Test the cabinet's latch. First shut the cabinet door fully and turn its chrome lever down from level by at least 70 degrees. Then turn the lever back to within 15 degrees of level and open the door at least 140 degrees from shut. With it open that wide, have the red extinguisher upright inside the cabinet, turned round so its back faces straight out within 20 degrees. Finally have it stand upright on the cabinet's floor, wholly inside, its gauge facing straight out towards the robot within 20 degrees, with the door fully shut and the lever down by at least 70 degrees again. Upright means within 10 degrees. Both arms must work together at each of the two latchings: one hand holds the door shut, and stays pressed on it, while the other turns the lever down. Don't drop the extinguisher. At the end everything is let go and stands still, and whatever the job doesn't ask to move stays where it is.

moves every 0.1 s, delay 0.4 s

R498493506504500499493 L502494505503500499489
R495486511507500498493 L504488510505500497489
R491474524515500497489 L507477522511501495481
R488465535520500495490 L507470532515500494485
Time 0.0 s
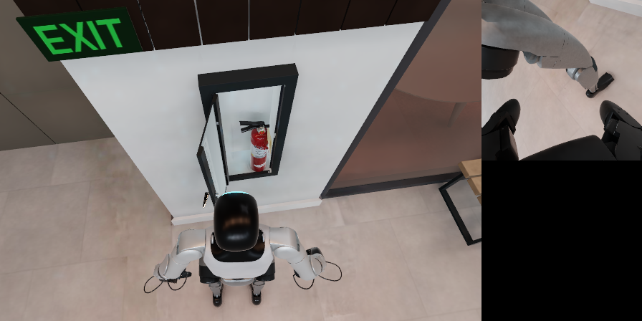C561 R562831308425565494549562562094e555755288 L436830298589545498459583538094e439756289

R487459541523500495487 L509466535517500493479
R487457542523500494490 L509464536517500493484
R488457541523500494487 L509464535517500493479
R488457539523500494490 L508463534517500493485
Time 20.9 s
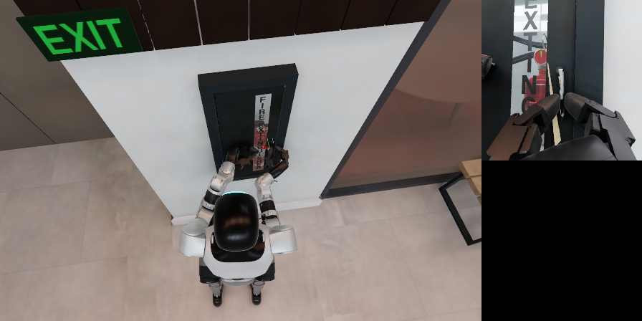C561 R530748403471459586595499531004e528759323 L512738391599512510490501599000e465751332

R497500499501498492499 L493500499
R500500500503498484499 L490500495
R502500500503498477499 L488500490
R502500501503498476499 L489500488
R502499501503499476499 L489500488
R502499502503499476499 L489500489
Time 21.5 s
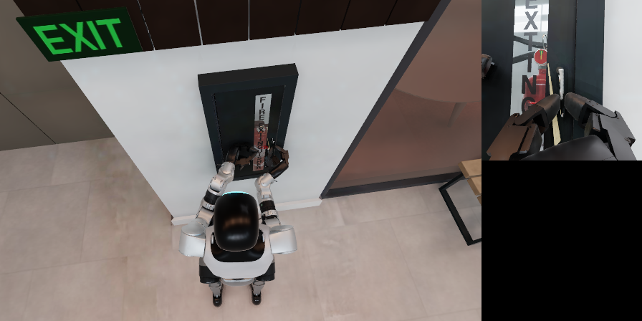C561 R531748403467460585594488531004e530758324 L510738390598513512488500599000e464752331

R503498502503499475499 L488501490499501498500
R503498501503499475499 L487501491499501497500
R502498501502499476499 L486502492499501497500
R502498501502499476499 L486502492
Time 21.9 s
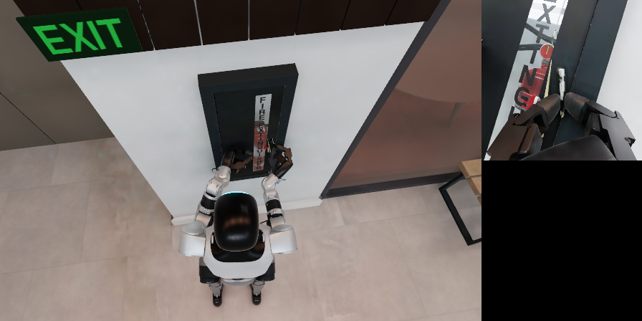C561 R533747403458465584589465530004e534757325 L506738386598513513487500599000e461754329

R502497502502499476499 L486502493500500497500
R502497502503498476499 L486502493500500497500
R502496501503498476499 L485502494500501497500
R502496501502499476499 L485501495500501497500
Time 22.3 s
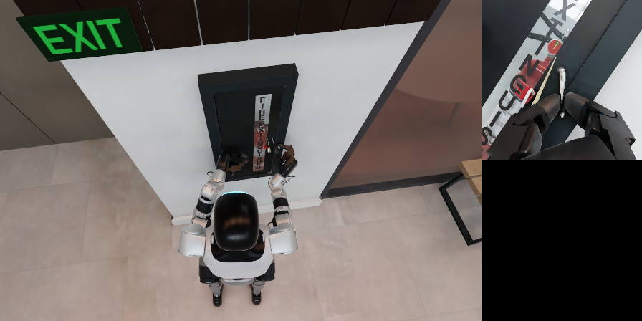C561 R536746403448476582573437528004e540755328 L501739383598511513487500599000e458756325

R501496501502499476499 L485501495500501497500
R501495501502499476499 L485501495500500497500
R501495501502499476499 L484501494500500497500
R501495501503499476499 L484502494500500496500
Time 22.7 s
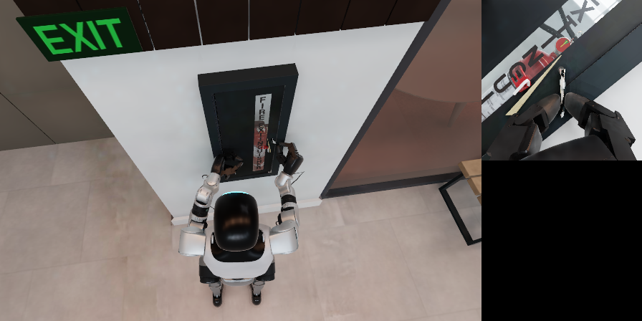C561 R537744404443485581555420525004e545752330 L496741381599510513487500599000e455757322

R501495502503500476499 L484502495500500497500
R500495501502500476499 L485501495500500497500
R500494501502500476499 L484501495500500497500
R500494501502500476499 L484502494500500497500
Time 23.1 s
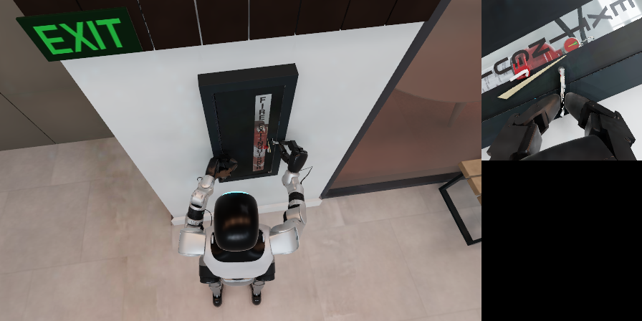C561 R539742404440498580531407520004e550749331 L491742379599508514486501599000e452758319

R500497496501503484499 L484502494500500497500
R500500490500505492499 L484501495500500497500
R501500486499507497499 L484501495500500497500
R501500486498507499499 L483502495501500497500
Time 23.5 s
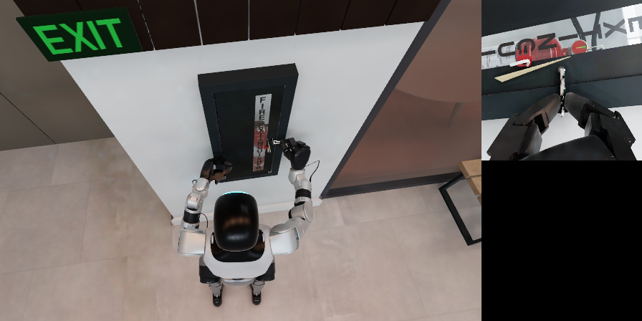C561 R540739404442511581502401515004e554747330 L486743377599505514486501599000e448759315

R501500486498508499499 L483502494501500497500
R501501486498508499499 L483502495500500497500
R501501486499508499499 L483503495500500497500
R500501486499508499499 L482503495
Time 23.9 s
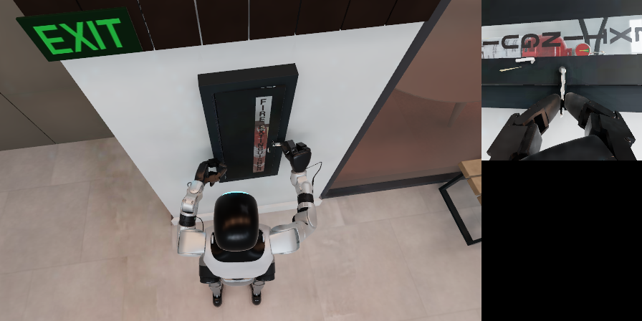C561 R540739399449512585499401514004e557749324 L480744376599503514486500599000e446759311

R500501486499509499499 L482503495500500497500
R500501485498509499499 L482502495500500497500
R500501485498509498499 L482503495499499497500
R499501485498508498499 L482503495
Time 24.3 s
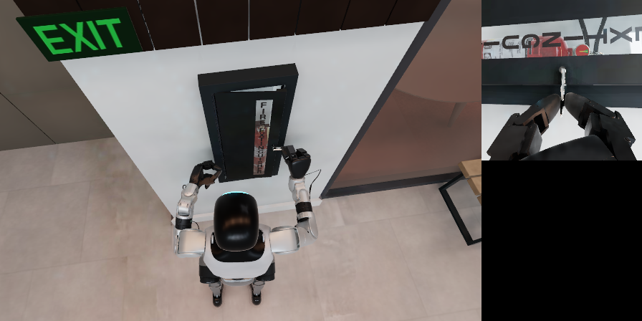C561 R540739394455512589501401514004e557753317 L476745374599501514486500599000e444759308

R499501485499508498499 L482503495500499497500
R499501485499508498499 L482503495500500497500
R498501485499509498499 L481503494
R498502485499509498499 L481503494500499497500
